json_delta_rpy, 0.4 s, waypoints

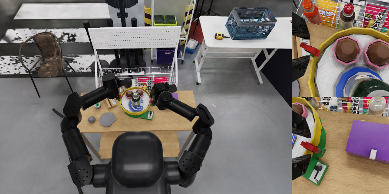R 556 -99 232, 21 16 -96, -95 -21 -25, 37. L 607 159 234, 25 -3 -97, -94 -24 -24, 37. Camera -147 -31 1361, 54 -1 -84, -2 -100 1

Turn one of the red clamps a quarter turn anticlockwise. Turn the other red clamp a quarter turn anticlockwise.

{"right": {"position": {"x": -0.2, "y": -0.2, "z": -0.7}, "rotation": {"roll": -0.2, "pitch": 0.0, "yaw": 0.2}, "grip": 0.08}, "left": {"position": {"x": -0.2, "y": -1.4, "z": -1.5}, "rotation": {"roll": 0.1, "pitch": 0.0, "yaw": -0.2}, "grip": 0.08}}
